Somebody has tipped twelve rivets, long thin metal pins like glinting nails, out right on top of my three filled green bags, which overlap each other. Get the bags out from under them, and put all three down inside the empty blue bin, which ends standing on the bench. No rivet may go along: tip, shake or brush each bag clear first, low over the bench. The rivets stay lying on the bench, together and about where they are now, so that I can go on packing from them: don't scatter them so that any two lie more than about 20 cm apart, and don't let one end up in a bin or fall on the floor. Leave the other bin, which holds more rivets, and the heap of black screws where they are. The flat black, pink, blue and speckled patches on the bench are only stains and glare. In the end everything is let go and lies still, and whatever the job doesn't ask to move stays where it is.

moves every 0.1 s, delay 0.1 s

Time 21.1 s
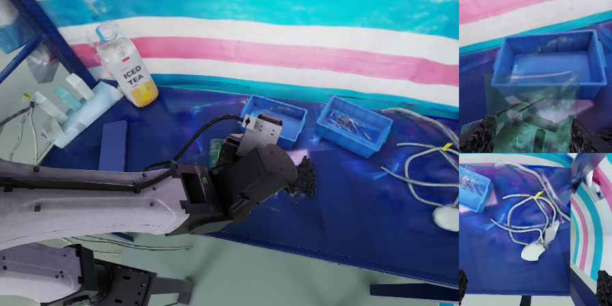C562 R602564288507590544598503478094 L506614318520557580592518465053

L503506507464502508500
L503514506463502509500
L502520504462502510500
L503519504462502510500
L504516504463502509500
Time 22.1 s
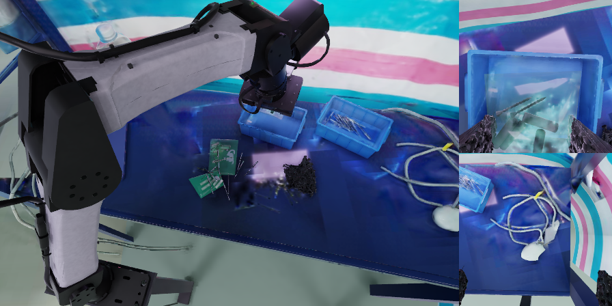C562 R602564288507590544598503478094 L516615338510595529592502461053

L495510492480502506500
L495511494484501504500
L491512490487501504500
L494510491489501503500
L498509494491501501500
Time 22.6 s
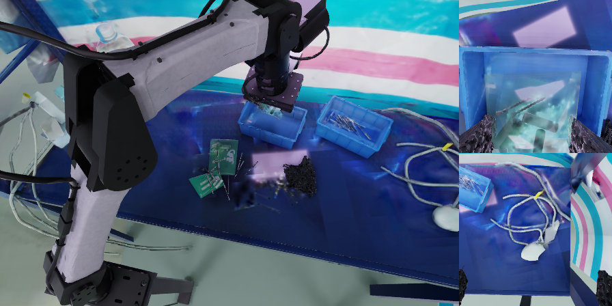C562 R602564288507590544598503478094 L516617340506598517592502460053

L500509497492501500500
L499510498492501500500
L499509498492501500500
L498507496492501500500
L496505493492501501500
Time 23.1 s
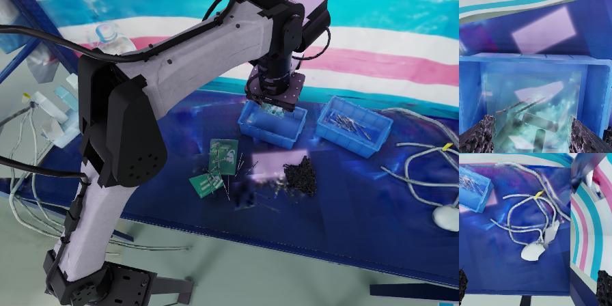C562 R602564288507590544598503478094 L518620342506598516591501459053

L496504492492501501500
L496504492493500501500
L496505492493500501500
L495506491492500501500
L495506491492500501500
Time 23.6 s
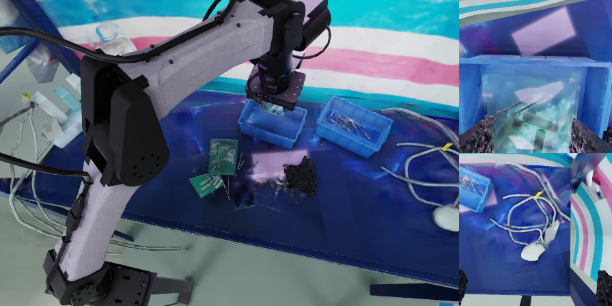C562 R602564288507590544598503478094 L518619342506599516591502459053

L495506491492500501500
L496506492493500500500
L496506492493500500500
L496505493493500501500
L496505493494500501500
L496505494494500501500
L496504494495500500500
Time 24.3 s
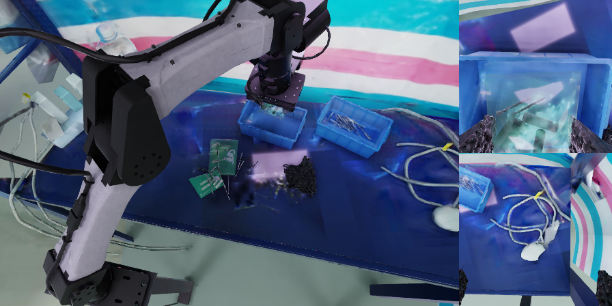C562 R602564288507590544598503478094 L518620341506599514591501459053

L496504494495500500500
L496504494495500500500
L496504494495500500500
L496504494495500501500
L496504495495500501500
L496504495496500501500
L498503496497501501500
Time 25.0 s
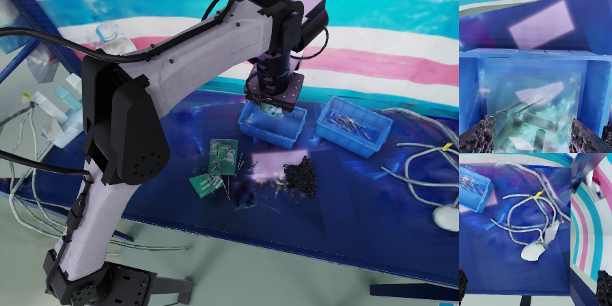C562 R602564288507590544598503478094 L517620341506599512591500459053

L498503497
L498503497
L498503497
L498503497
L501510498499500500500
L504517501501500498500
L504524501
L507523504503500497500
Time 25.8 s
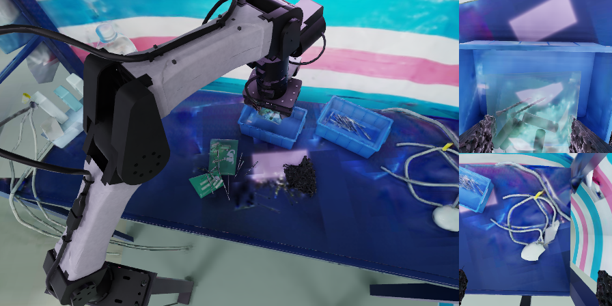C562 R602564288507590544598503478094 L515626338502600508591501459053

L510517508505500495500
L511516509505500495500
L510516507504500496500
L509516507504499496500
L508515508503500498500
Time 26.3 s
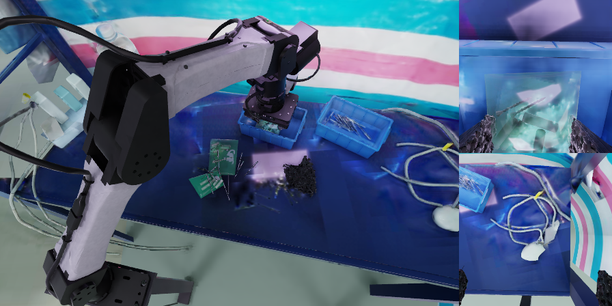C562 R602564288507590544598503478094 L516633339504599509591500459053

L507514508501500499500
L505510508500500500500
L504504508500500501500
L506497511
L504497510501500499500
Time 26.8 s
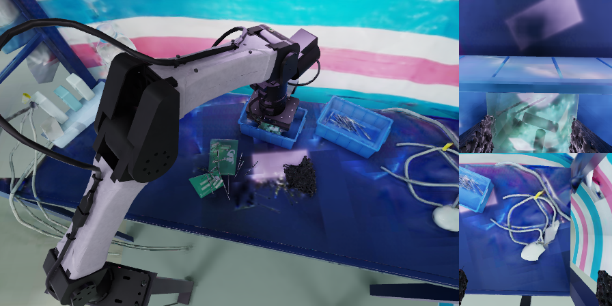C562 R602564288507590544598503478094 L518638341504600509591500459053

L503497508
L502493508502500499500
L505490510503500498500
L504492507
L503494506
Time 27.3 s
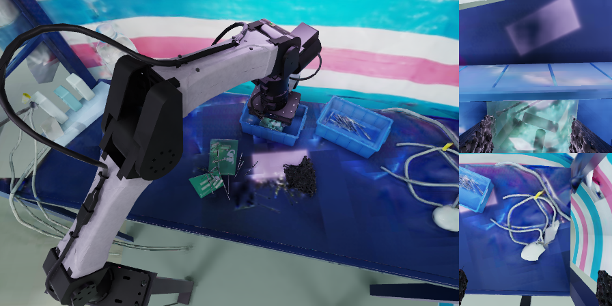C562 R602564288507590544598503478094 L518636343505599510591500459053

L501497504
L501497504
L502497503
L502497503
L502497503
L502497503
L502497503
L501498503
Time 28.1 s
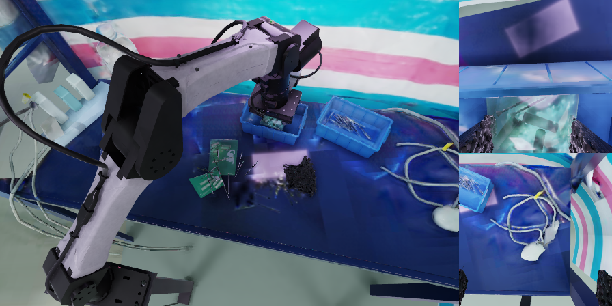C562 R602564288507590544598503478094 L519635344506599511591499459053

L500499502
hold
hold
L499501500500500500490
L499501499501499500490
L500502500
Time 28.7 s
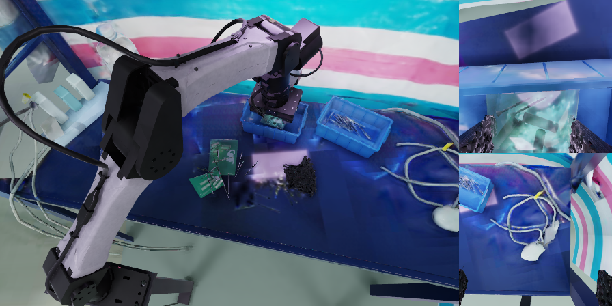C562 R602564288507590544598503478094 L519635344506599511591499459053

L500502500
L500502500501499500514
L501502500501499500514
L501502500501499500510
L501502500
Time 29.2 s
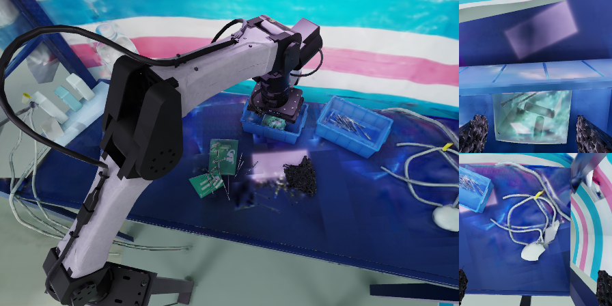C562 R602564288507590544598503478094 L519635344506599511591499459066

L501493500
L500484499
L500475499
L499468498500500500500
L498468496498500501500
